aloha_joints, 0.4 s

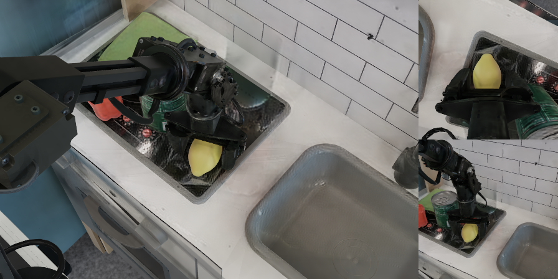R joints 3 9 33 0 48 -20, 274 7 21, 2 1 -100, -36 93 0, 51. Camera 23 -205 578, 41 33 -85, 63 -78 0
[0.057, 0.155, 0.573, 0.000, 0.835, -0.341, 1.00]

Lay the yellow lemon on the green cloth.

[0.057, 0.160, 0.575, 0.000, 0.832, -0.348, 0.56]
